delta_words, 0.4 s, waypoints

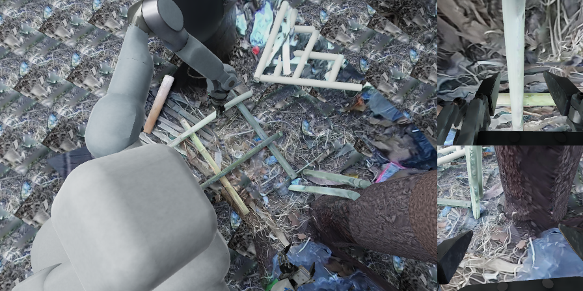R 298 1131 -116, 54 56 63, 75 3 -66, 101. L -28 1263 462, -15 98 -11, 57 -1 -82, 53. Camera 1352, 0 97 24, 100 0 0

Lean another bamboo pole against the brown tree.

L left 3 down 43 away 1 tipaway 1 open 1
